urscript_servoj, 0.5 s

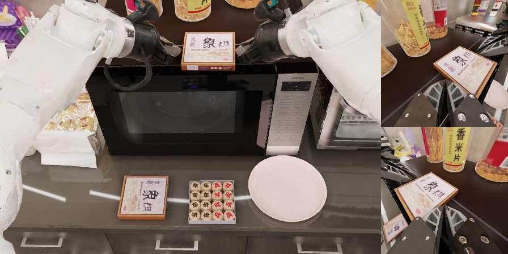R joints 25 -67 -24 -49 98 38 28, 690 -48 315, 58 55 -60, 69 -72 0, 0. L joints -23 -64 22 -46 -91 38 -37, 694 88 314, 56 -57 -60, -71 -70 -1, 0. Camera 2 0 847, 65 7 -75, 5 -100 -5
servoj([0.4366, -1.1750, -0.4167, -0.8628, 1.7184, 0.6662, 0.4926]) # right
rq_move(255) # right
servoj([-0.3987, -1.1089, 0.3803, -0.8028, -1.5941, 0.6603, -0.6459]) # left
rq_move(255) # left

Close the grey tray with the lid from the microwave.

servoj([0.4482, -1.1911, -0.4137, -0.8361, 1.7192, 0.6844, 0.5110]) # right
servoj([-0.4105, -1.1268, 0.3787, -0.7752, -1.5913, 0.6794, -0.6685]) # left
